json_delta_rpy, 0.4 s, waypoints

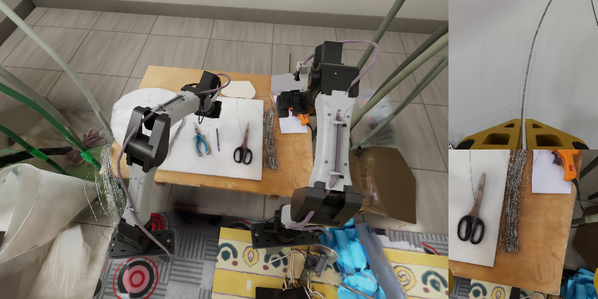R 276 -276 309, 45 -1 -89, -1 -100 0, 94. L 484 -18 73, 48 -17 -86, -31 -95 2, 1. Camera -189 -33 878, 52 -2 -85, -6 -100 -1

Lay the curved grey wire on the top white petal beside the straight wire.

{"right": {"position": {"x": 23.1, "y": 82.3, "z": -117.7}, "rotation": {"roll": 4.5, "pitch": -12.9, "yaw": -8.4}}, "left": {"position": {"x": 32.3, "y": 137.3, "z": 8.1}, "rotation": {"roll": 0.8, "pitch": -0.3, "yaw": 3.8}, "grip": 0.00}}
